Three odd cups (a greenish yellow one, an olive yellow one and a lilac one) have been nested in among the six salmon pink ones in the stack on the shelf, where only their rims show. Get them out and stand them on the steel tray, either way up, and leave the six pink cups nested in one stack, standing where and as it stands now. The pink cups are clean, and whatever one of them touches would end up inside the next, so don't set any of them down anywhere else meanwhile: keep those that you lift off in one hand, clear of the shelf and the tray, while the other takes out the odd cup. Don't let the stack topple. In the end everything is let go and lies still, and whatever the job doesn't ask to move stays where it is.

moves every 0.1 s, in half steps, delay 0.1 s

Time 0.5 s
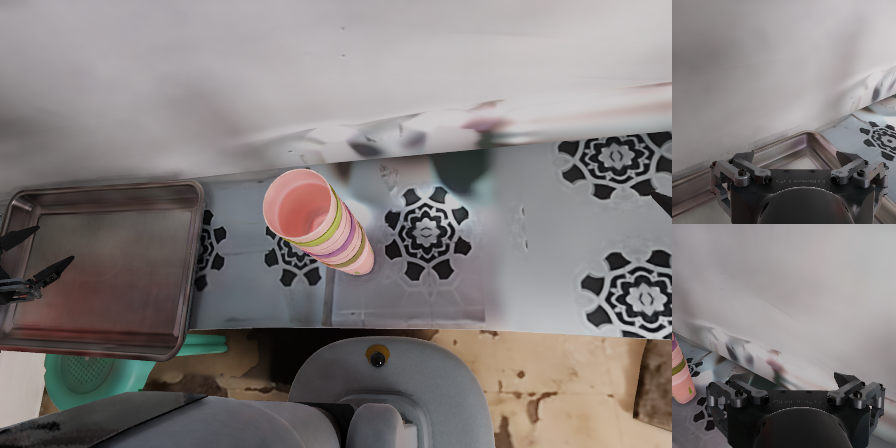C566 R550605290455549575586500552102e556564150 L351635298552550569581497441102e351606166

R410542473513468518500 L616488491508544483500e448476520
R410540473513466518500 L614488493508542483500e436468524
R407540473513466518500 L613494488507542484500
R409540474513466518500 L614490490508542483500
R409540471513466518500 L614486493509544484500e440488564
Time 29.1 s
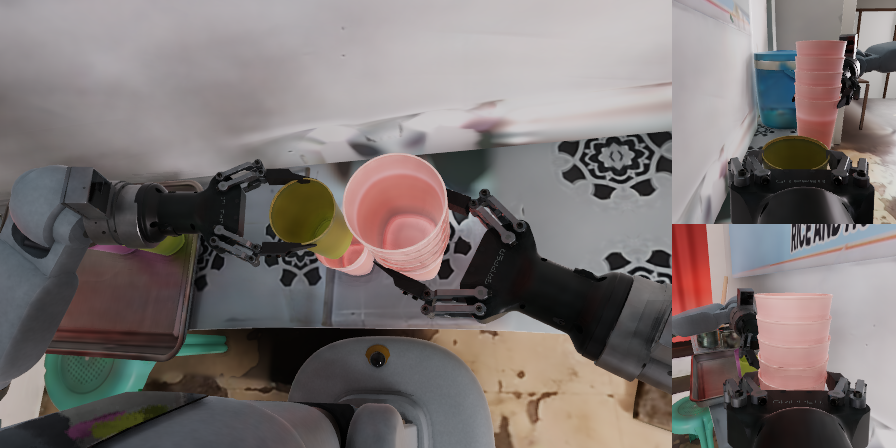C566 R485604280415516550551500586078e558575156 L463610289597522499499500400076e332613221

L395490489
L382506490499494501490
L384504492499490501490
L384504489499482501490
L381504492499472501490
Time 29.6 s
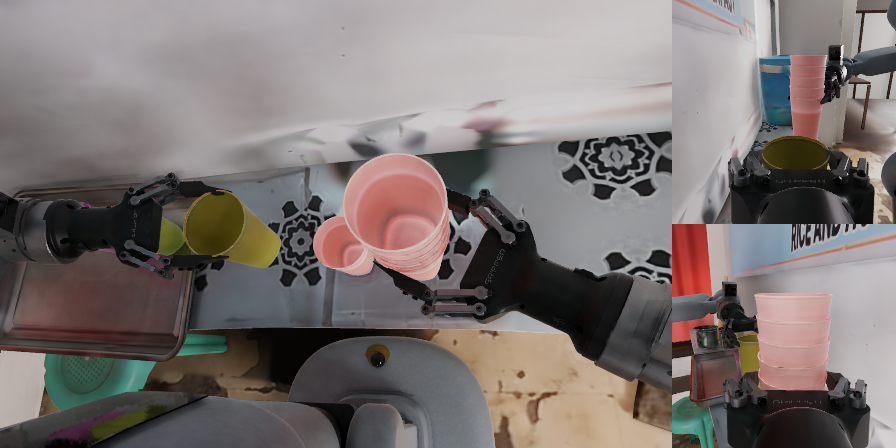C566 R485604280415516550551500586078e559575157 L437608287597522504504500400076e322601205

R485502505500496500490 L382504488499470501490
R471506511500492500490 L382502488500472500490
R441512519500486500490 L382502490500472500490
R420516526500484500490 L380504493500472500490
R412518526500480500490 L378504492500472500490e530454424
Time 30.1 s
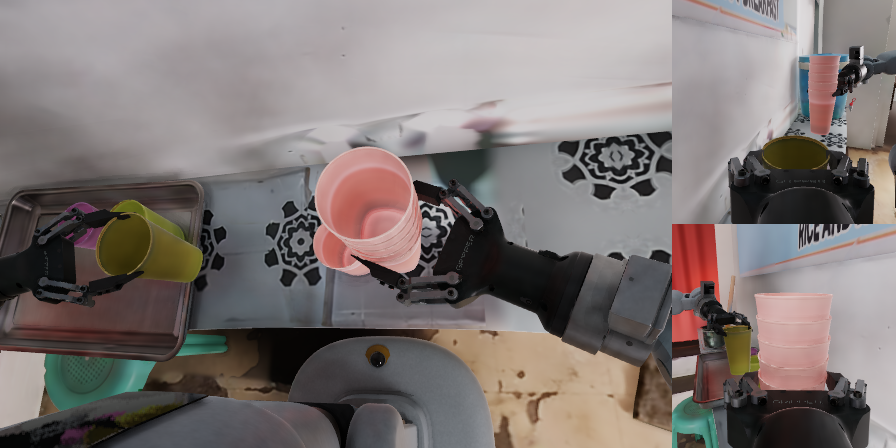C566 R474606285412516544544499590078e567577169 L403608284593522530531501405076e331592173

R413518525500480500490 L377504493497470500490e519444433
R433514522499486499490 L375508492496470502490
R448508517500492497490 L375506489499472501490
R461514515 L389526492500474500490e513464466
R468522511 L405546493499476499490e502460474
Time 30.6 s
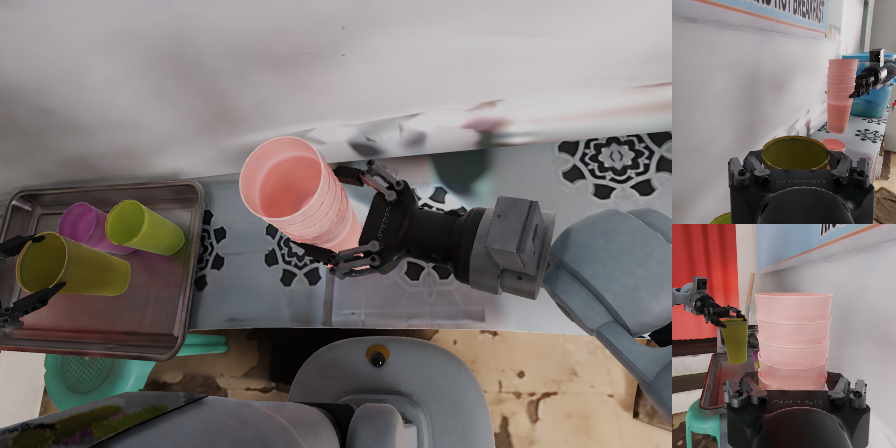C566 R458609290408517535535499594078e578580191 L376609282584522550551501414076e338586160

R485530507 L443578493496486499490
R496534504 L474594498
R500524503 L492598500e478502520
R501508501 L494596500e472498523
L496578496
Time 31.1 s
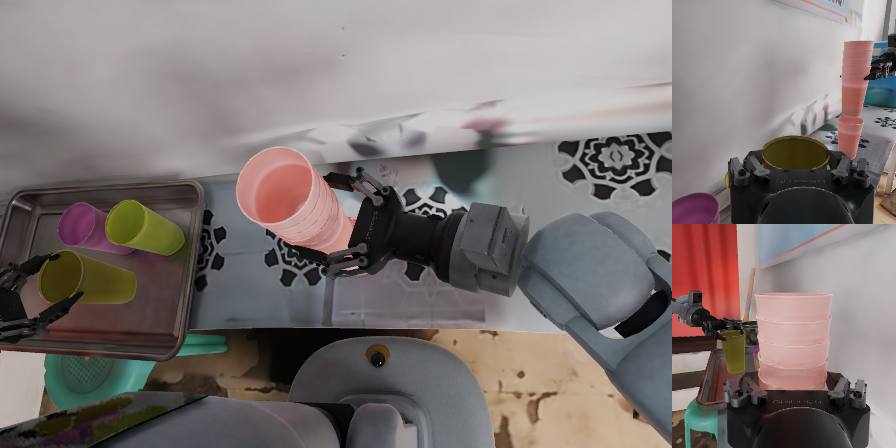C566 R455615291408517535535499594078e577586194 L366629281580522556558501418076e336583159

L496558499
L496528502e486498512
L497510500e487490505
L499504499
L500504497
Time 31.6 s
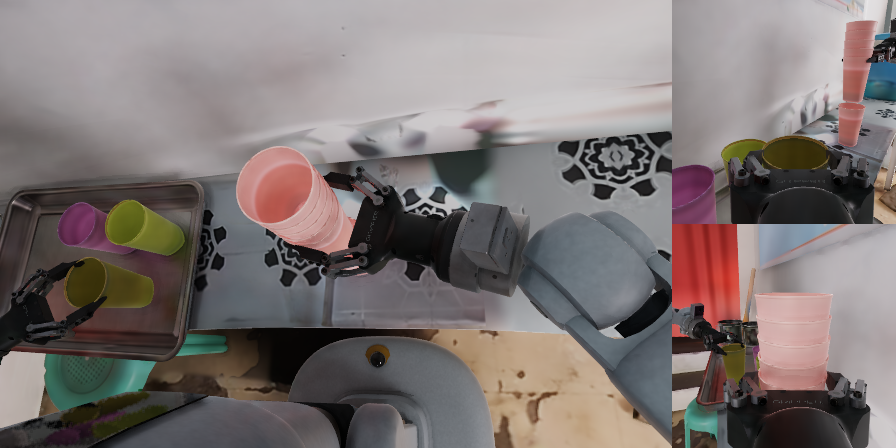C566 R455614291408517535535499594078e577586194 L366639281580522556558500418076e333583163

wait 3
R500518500 L499516499
R500536500 L499530499
R500562500 L499538501
R499578501 L499538501e482498519
R500588503 L499530501e478492518
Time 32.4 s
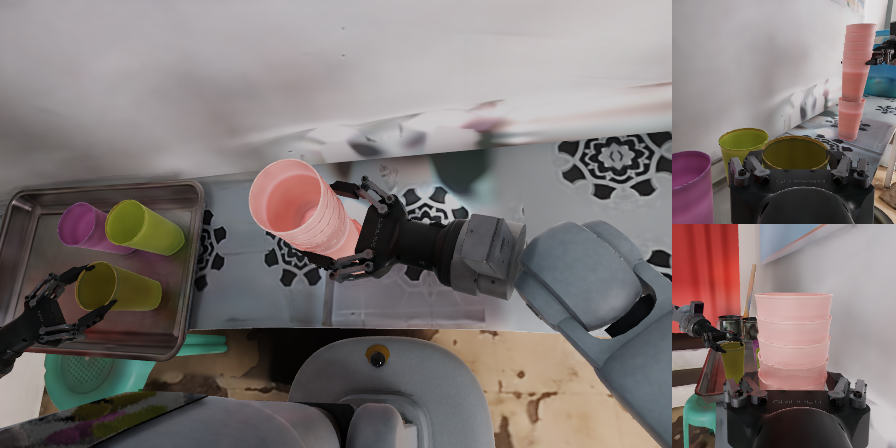C566 R455623291408517535535498594078e574590193 L366645281579522557558500419076e333585164

R500588503 L499526499
R501572501e467544491 L500514500
R500558500e471536492 L500504503
R500540503
R499532501
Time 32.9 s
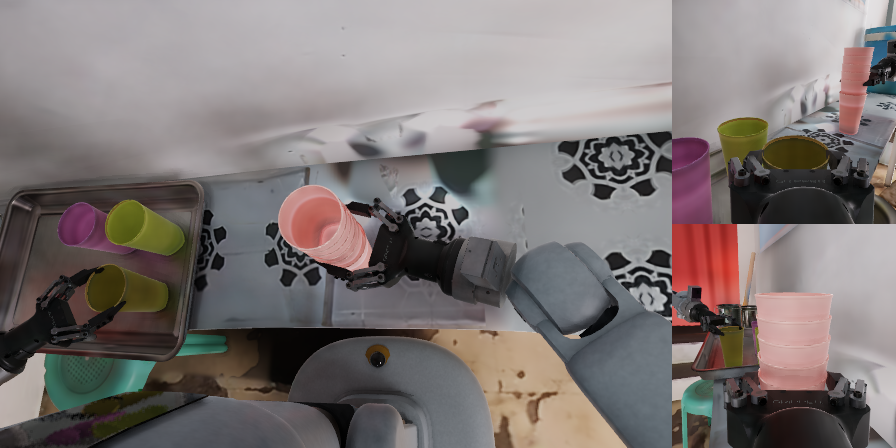C566 R456642291408517535535499594078e568600191 L366649281579522557558500419076e331585166

R499516501 Le492492506
R497506500 Le492492506
hold
hold
hold
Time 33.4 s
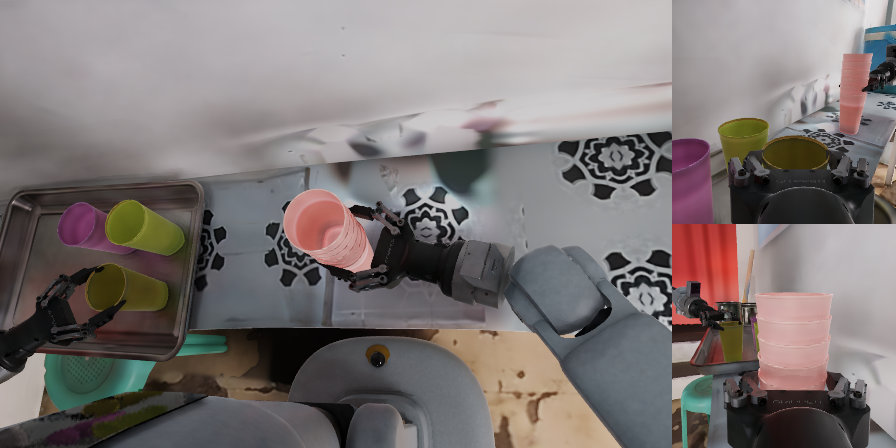C566 R455645291408517535535499594078e566602192 L366649281579522557558500419076e330584166

hold
R503500500499500501524 L499498499500500500527
R506498497499500501524 L496494499500500500527
R515496495500500500520 L486482492501502501523
R522498491501500499507 L478472485500502500508
R545494482 L461452471
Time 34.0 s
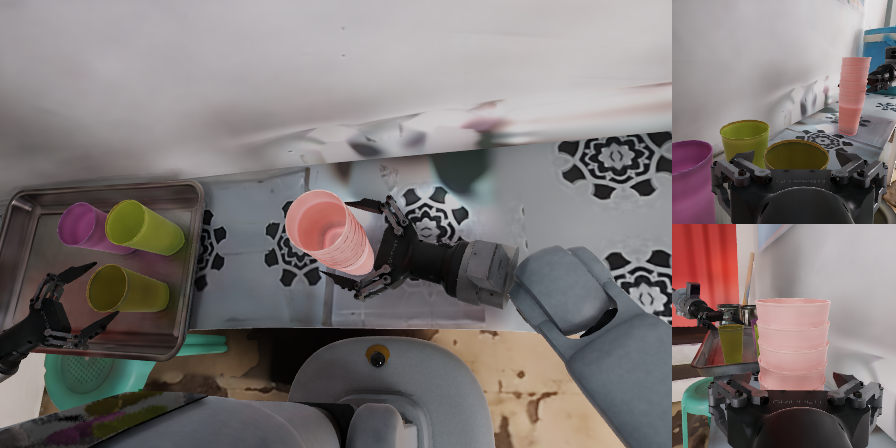C566 R458644290408516535535499594101e569598191 L363646279580522556558500418101e330580165

R564488473 L447434460
R574490471 L452444469
R573490470 L467462477e488450492
R556494476 L485482486e484456499
R541500483e508468486 L496498493
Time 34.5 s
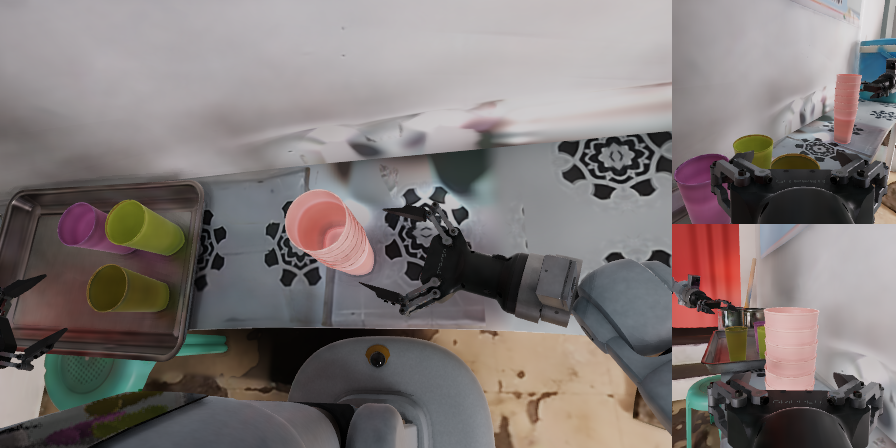C566 R473639285408515535535499594101e575585188 L354634273580522556558500418101e329572162

R522504491e500490489
R510504498
R501504499
hold
hold
